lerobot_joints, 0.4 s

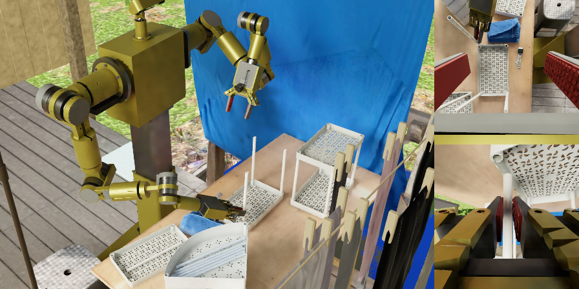R joints -93 96 -116 102 32 -58 -45, 485 -57 105, 38 76 -52, -89 45 1, 11. L joints -145 -99 128 -116 -65 127 3, 359 104 417, -3 -42 -91, -100 7 -1, 80. Camera 1217 -1297 1401, -46 68 -56, 83 56 0
{"right_j1.pos": -92.9, "right_j2.pos": 96.4, "right_j3.pos": -116.4, "right_j4.pos": 102.5, "right_j5.pos": 32.0, "right_j6.pos": -57.7, "right_j7.pos": -45.4, "right_grip.pos": 13, "left_j1.pos": -144.6, "left_j2.pos": -99.2, "left_j3.pos": 127.6, "left_j4.pos": -115.7, "left_j5.pos": -65.2, "left_j6.pos": 126.5, "left_j7.pos": 2.6, "left_grip.pos": 97}

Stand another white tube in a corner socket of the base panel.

{"right_j1.pos": -95.3, "right_j2.pos": 96.0, "right_j3.pos": -115.8, "right_j4.pos": 102.4, "right_j5.pos": 32.1, "right_j6.pos": -52.8, "right_j7.pos": -46.5, "right_grip.pos": 0, "left_j1.pos": -144.2, "left_j2.pos": -99.2, "left_j3.pos": 127.9, "left_j4.pos": -116.2, "left_j5.pos": -65.1, "left_j6.pos": 126.6, "left_j7.pos": 2.4, "left_grip.pos": 100}
